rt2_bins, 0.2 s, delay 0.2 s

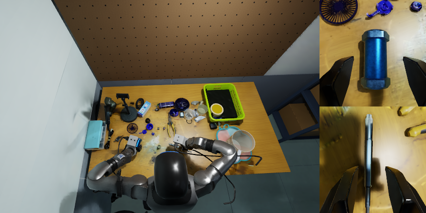R 235 -97 44, 15 36 -92, 92 -39 0, 31. L 249 183 64, 59 -19 -79, -31 -95 0, 59. Camera -10 50 1037, 47 -2 -88, -4 -100 1

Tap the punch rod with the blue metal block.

0 128 127 128 128 128 128 156 128 128 128 128 128 128 69
